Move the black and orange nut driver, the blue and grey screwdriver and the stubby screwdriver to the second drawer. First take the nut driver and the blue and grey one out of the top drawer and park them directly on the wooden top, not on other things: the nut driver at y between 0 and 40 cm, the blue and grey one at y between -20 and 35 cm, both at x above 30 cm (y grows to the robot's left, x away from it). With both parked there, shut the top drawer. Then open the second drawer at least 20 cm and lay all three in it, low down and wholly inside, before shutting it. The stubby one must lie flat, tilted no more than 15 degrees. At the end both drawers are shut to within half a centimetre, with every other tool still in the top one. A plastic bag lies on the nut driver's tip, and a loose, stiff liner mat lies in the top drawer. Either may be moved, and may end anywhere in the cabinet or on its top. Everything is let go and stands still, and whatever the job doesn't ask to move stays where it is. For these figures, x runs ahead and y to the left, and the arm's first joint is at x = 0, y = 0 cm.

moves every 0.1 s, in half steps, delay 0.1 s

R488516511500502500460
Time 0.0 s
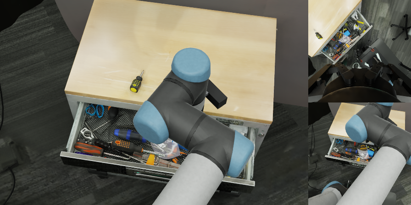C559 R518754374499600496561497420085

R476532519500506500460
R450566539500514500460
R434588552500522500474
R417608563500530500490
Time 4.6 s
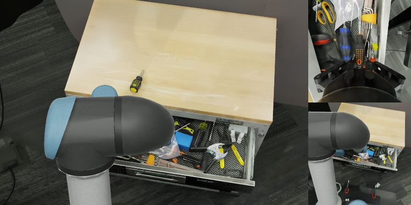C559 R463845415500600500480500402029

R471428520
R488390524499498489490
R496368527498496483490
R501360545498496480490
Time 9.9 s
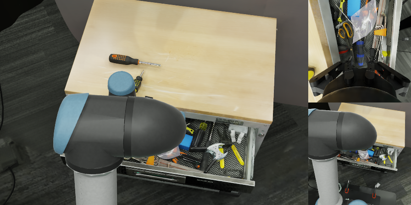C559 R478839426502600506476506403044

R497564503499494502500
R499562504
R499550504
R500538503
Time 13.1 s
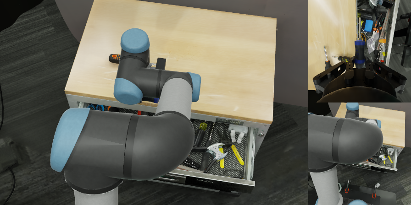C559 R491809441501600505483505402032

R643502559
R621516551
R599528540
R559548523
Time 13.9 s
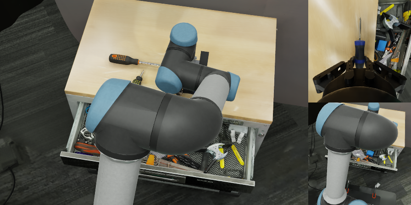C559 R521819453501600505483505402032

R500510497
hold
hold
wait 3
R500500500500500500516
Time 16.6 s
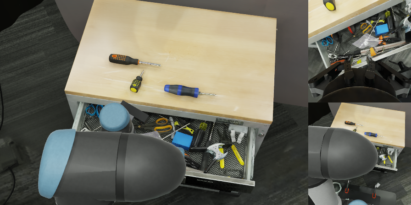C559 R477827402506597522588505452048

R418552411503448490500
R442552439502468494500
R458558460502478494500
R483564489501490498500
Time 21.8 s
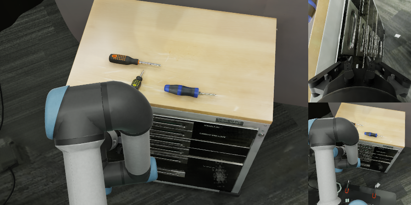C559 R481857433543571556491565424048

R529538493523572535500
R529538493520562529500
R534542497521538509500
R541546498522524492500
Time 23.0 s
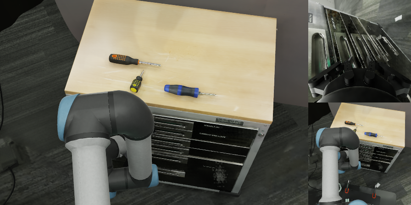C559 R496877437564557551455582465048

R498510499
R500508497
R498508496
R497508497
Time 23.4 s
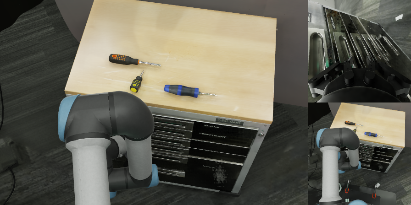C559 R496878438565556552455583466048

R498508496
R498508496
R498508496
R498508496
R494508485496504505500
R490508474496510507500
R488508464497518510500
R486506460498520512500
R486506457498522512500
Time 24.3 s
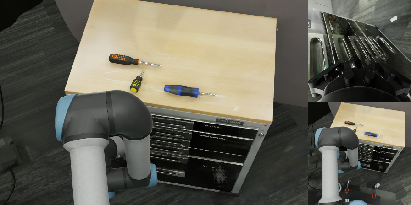C559 R495878434566560546449580469048

R486506454498522512500
R486506454500522510500
R484506453500522510500
R486506457498520509500
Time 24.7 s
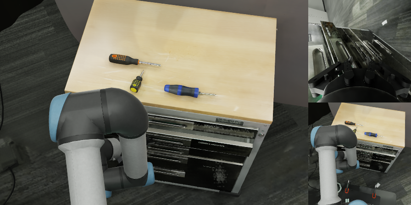C559 R493878427567564538439577478048

R487506463498516509500
R492496475499508504500
R494486485
R494482482496498502500
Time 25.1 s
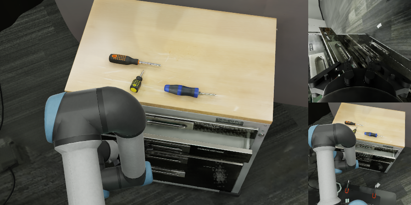C559 R492877422568566532435574485048

R492482475496496505500
R491478470493486512500
R493472471489478520500
R495480481490482515500
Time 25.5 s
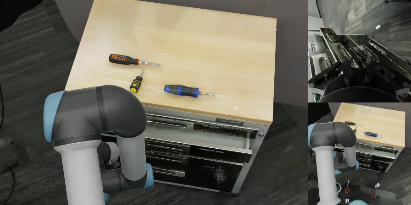C559 R491874418563570533432571479048

R498490490496492507500
hold
hold
hold
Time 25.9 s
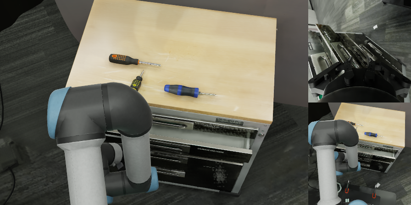C559 R490872417558574534430567474048

hold
R497488500496486502500
R493476502493472505500
R489460504490446510500
R486454504489428514500
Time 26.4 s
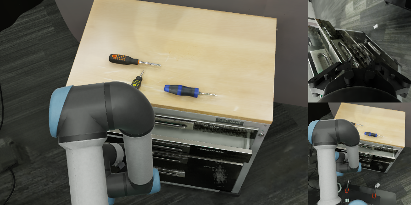C559 R489869417552576539433564463048

R485448506486414517500
R485450506485414519500
R490458510486430514500
R494468513491446511500
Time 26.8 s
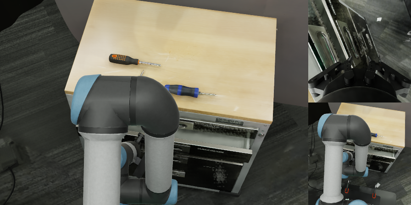C559 R487861417520584550455553428048

R501478540488458498500
R507484563485460490500
R510500570486470486500
R510514557490478490500
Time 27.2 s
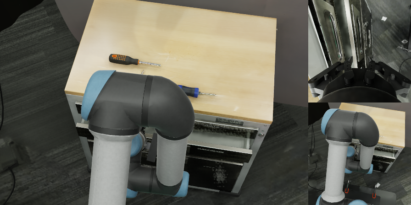C559 R487858425507589546478546414048

R506536531497490495500
R503550513
R496540483496500502500
R494518469492500501500
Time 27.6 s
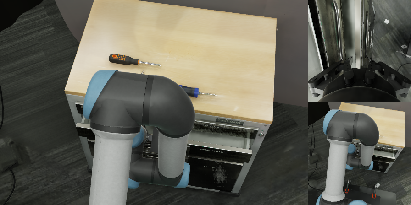C559 R488864430507590543485544411048

R490498437487500503500
R486496416485500503500
R481494388476500504500
R479494381471500504500
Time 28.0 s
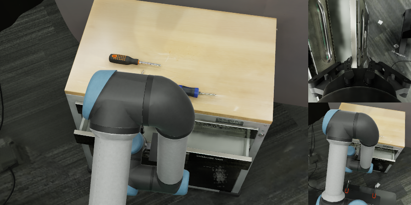C559 R486865418505593536485536408048

R479494374469500506500
R478494376471500504500
R482494399479500503500
R487494425486500501500
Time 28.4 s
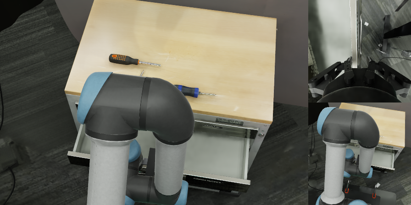C559 R482863396503598518484518403048

R494498464
R497498485
hold
hold
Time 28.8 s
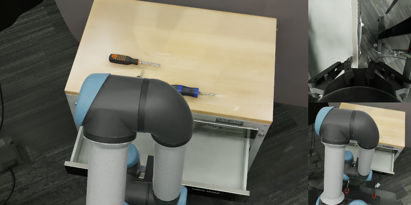C559 R481863389502599514484514402048

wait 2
R501488508
R503476518
R500438518496500502500
R497408513493500502500
R487370510494500501500
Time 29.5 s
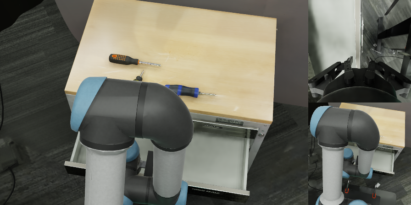C559 R481856391502599512484512402048

R480356509
R475346511500500500500
R474346512499500502500
R476364535497500500500
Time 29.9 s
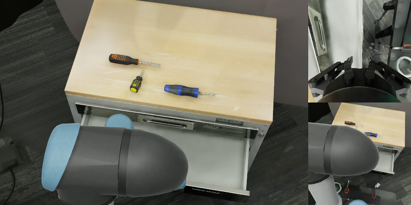C559 R477831392501600509484509402048

R475382555
R482424594497500500500
R486450618496500502500
R492482644
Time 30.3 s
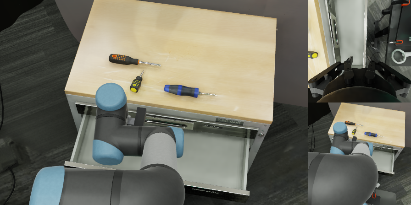C559 R474812403501600507484507402048

R493494653497500500500
R495504657497500500500
R494504655494500501500
R494504655
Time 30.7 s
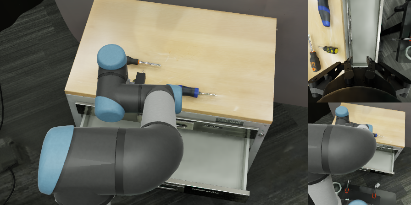C559 R473810431501600504483504401048

R494506655496500502500
R494506655
R494506655496500502500
R493506650
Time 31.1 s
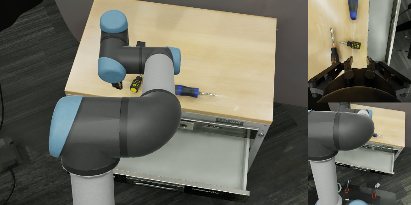C559 R472811459500600502483502401048

R495506644
R496506608
R496506577497500500500
R496506533
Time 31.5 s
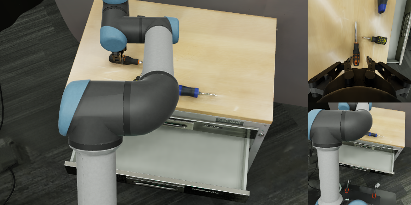C559 R471811482500600501483501401048

R497504516
hold
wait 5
R499520502
R500536503
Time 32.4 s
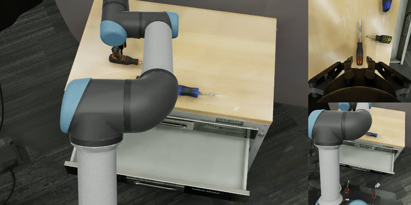C559 R471812485500600500483500401048

R502552501
R501554498
R501548498
R501538498
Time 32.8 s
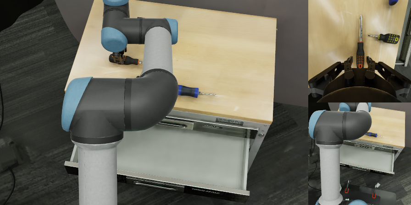C559 R471820486500600500483500401048

R501522498
R503512497
R503504497
R501504496
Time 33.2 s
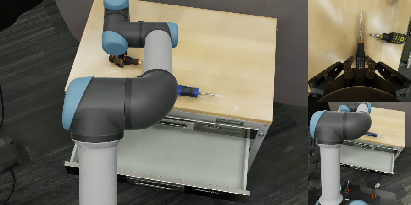C559 R471823486500600500483500401048

R503502497
R503502497
hold
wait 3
R500498500500502500460
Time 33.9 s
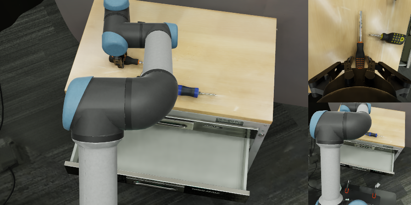C559 R471824486500600500483500401048

R500498500500502500460
R500474500500502500460
R498452499500500500469
R494434479500500500472
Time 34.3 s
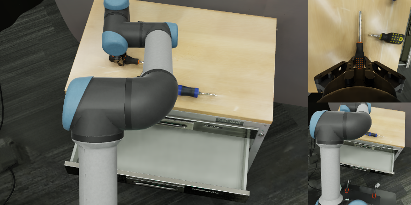C559 R471822485500600500483499402028

R488434461503500500472
R474454419503500500472
R463476391
R454494364
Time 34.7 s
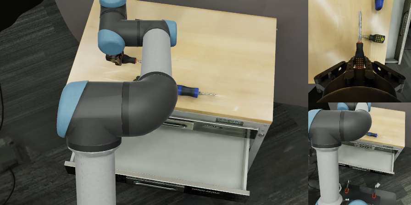C559 R468813476500600500483500402028

R454494361
R453498355
R453498355
R454510358
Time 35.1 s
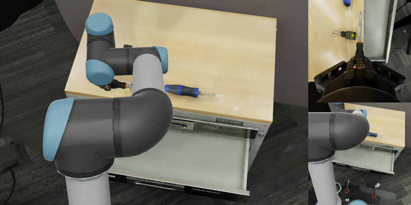C559 R461813449500600500483500402028

R456520365
R464554393
R472578420
R483616458
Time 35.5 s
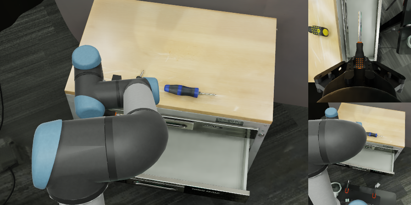C559 R454819427500600501483500402028

R491638477
R496654492
R498656496
R497654497
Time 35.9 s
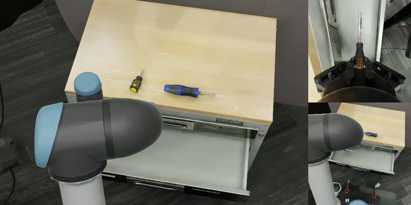C559 R452843423500600501483501402028

R497650497
R498618499
R500588500
R499554502
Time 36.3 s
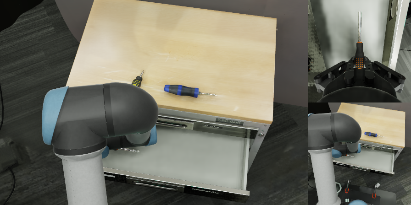C559 R452868422500600501483500402028

R499540502
R497520503
R497510503
R497502503
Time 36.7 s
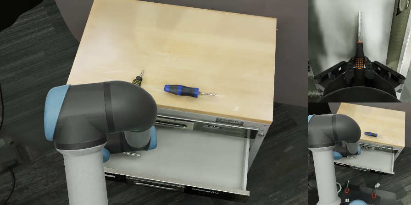C559 R452874422500600500483500402028

hold
hold
R499500502500498500520
R500500500500498500520
R500498500500498500520
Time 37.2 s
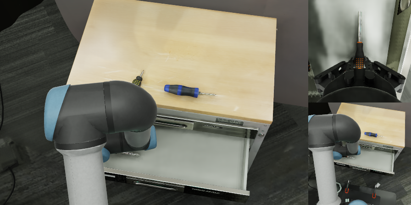C559 R452874422500600501483500401032

R500494500500500500512
R500472500
R500448500
R508402499
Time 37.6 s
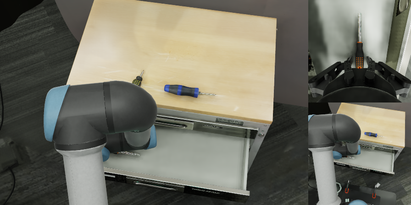C559 R452872422500600500483500401048

R515372497
R534350494
R546350491
R557348490
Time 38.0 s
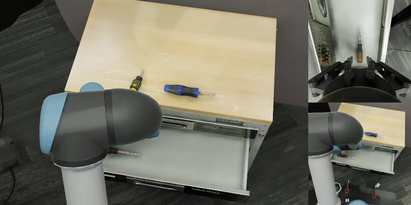C559 R455849422500600500483500401048

R557348490
R565356497
R571364502
R592396524
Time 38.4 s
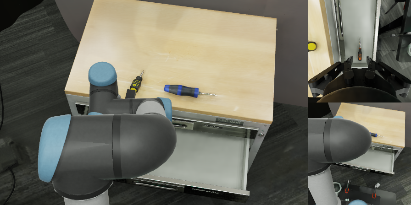C559 R466823421500600500483500401048

R606420544
R625462569
R630482581
R635502588
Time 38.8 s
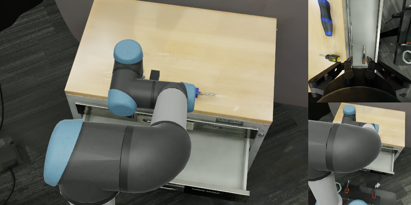C559 R486810430500600500483500401048

R633504587
R629504583
R626504580
R597504562
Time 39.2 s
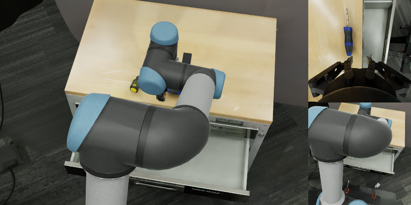C559 R509810446500600501483501401048

R570504544
R532502518
R515502507
hold
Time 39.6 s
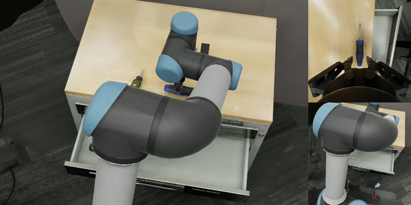C559 R520811453500600501483501401048

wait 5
R500518500
R502536501
R502550501
R502552501500502500500
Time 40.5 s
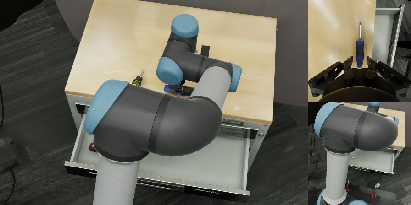C559 R521815453500600501484501401048

R501546498
R501538498
R500522497
R498512499
